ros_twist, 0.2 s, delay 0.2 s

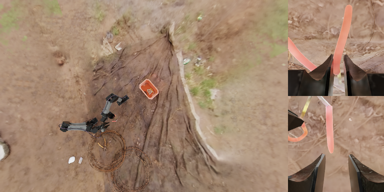R 197 -46 228, 34 84 -42, 83 -48 -29, 31. L 155 67 202, 12 -1 -99, -27 96 -4, 12. Camera 384 466 1497, -16 12 -98, 61 79 0

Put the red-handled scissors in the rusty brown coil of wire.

right_twist: {linear: {x: 0.000, y: 0.000, z: 0.000}, angular: {x: 0.00, y: 0.00, z: 0.00}}
right_gripper: {position: 0.031}
left_twist: {linear: {x: 0.002, y: -0.002, z: 0.001}, angular: {x: 0.00, y: 0.00, z: 0.00}}
left_gripper: {position: 0.000}
